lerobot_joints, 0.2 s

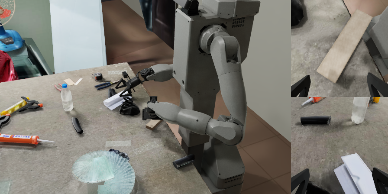R joints 32 -4 -3 125 -4 -27 0, 437 -247 125, 91 1 -41, 1 -100 2, 89. L joints 9 45 -44 -118 -11 22 74, 308 47 97, -25 -56 -79, -92 38 2, 80. Camera 874 1507 1312, -27 -78 -56, -94 33 0
{"right_j1.pos": 31.8, "right_j2.pos": -4.4, "right_j3.pos": -3.1, "right_j4.pos": 124.7, "right_j5.pos": -3.8, "right_j6.pos": -27.4, "right_j7.pos": 0.5, "right_grip.pos": 99, "left_j1.pos": 9.1, "left_j2.pos": 44.7, "left_j3.pos": -43.6, "left_j4.pos": -118.0, "left_j5.pos": -11.3, "left_j6.pos": 21.7, "left_j7.pos": 73.7, "left_grip.pos": 89}

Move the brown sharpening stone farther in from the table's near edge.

{"right_j1.pos": 31.6, "right_j2.pos": -4.3, "right_j3.pos": -3.0, "right_j4.pos": 124.9, "right_j5.pos": -3.8, "right_j6.pos": -27.7, "right_j7.pos": 0.4, "right_grip.pos": 99, "left_j1.pos": 14.0, "left_j2.pos": 42.2, "left_j3.pos": -49.2, "left_j4.pos": -116.5, "left_j5.pos": -15.6, "left_j6.pos": 17.9, "left_j7.pos": 78.9, "left_grip.pos": 89}
